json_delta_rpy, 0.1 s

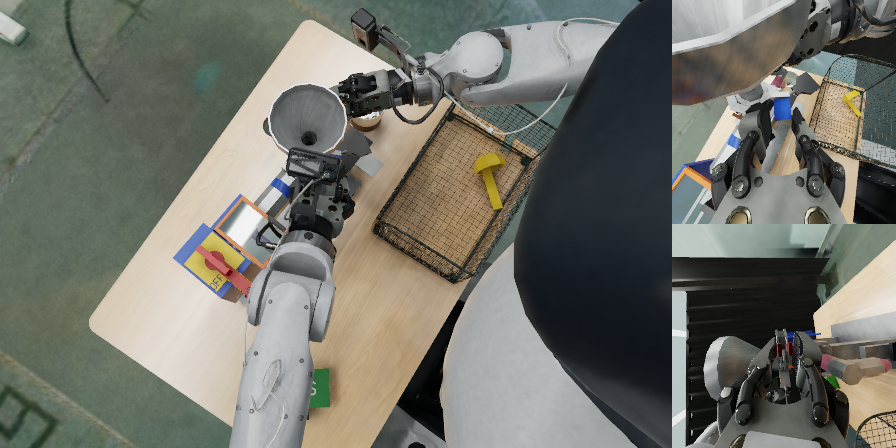R 437 -193 286, 74 65 -16, -12 -10 -99, 21. L 361 -105 288, 30 -83 -47, -94 -34 0, 23. Camera 220 101 1107, 11 -17 -98, -84 -54 0

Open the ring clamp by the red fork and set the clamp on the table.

{"right": {"position": {"x": 11.2, "y": 3.1, "z": -0.2}, "rotation": {"roll": -0.6, "pitch": 0.7, "yaw": 2.4}, "grip": 0.11}, "left": {"grip": 0.00}}
